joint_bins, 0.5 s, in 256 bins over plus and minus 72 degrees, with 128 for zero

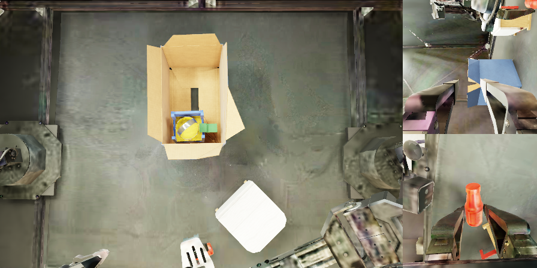R joints 28 38 -22 -9 73 14, -226 1 51, 12 7 -99, 94 30 14, 28. L joints -77 15 37 -102 -101 127, -198 202 196, 49 -87 2, 2 -1 -100, 29. Camera -11 -10 848, 10 1 -99, 1 -100 -1

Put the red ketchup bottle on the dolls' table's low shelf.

145 119 149 96 114 184 0 128 128 128 128 128 128 148
